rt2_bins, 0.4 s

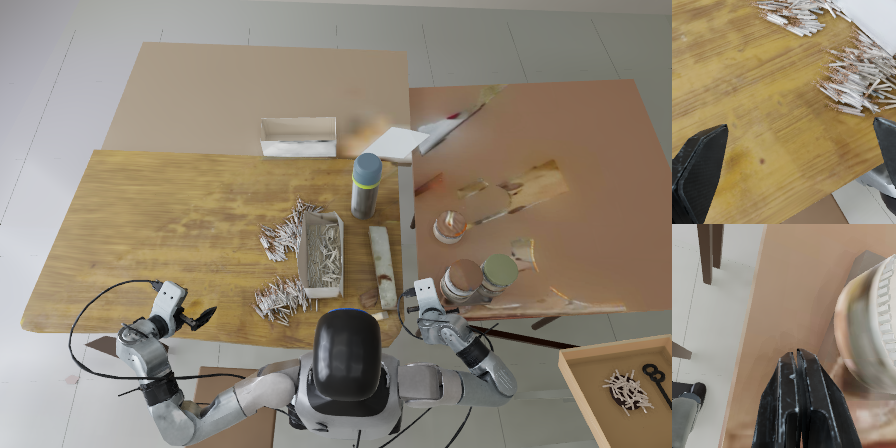R 244 -224 15, 66 -18 -73, 15 -92 36, 0. L 162 347 173, 68 -42 -60, -48 -87 6, 82. Camera -107 21 1093, 46 2 -89, 5 -100 0

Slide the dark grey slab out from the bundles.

0 133 129 123 122 128 119 255 128 128 128 128 128 128 0
